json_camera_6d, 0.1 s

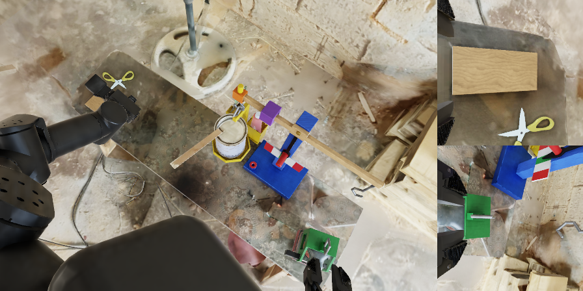R 281 316 752, 25 -44 86, 95 30 -12, 35. L -381 -110 1077, -40 4 92, 59 -75 29, 82. Camera 995, 0 -36 -93
{"right": {"position": [0.281, 0.316, 0.752], "rotation": [0.202, -0.848, -0.490, 0.946, 0.298, -0.125], "gripper": 0.035}, "left": {"position": [-0.381, -0.110, 1.077], "rotation": [-0.698, -0.661, -0.275, 0.595, -0.750, 0.291], "gripper": 0.082}}

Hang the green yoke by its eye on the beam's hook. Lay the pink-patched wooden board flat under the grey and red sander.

{"right": {"position": [0.278, 0.313, 0.754], "rotation": [0.212, -0.843, -0.494, 0.941, 0.313, -0.132], "gripper": 0.036}, "left": {"position": [-0.381, -0.110, 1.077], "rotation": [-0.699, -0.660, -0.275, 0.594, -0.750, 0.290], "gripper": 0.082}}
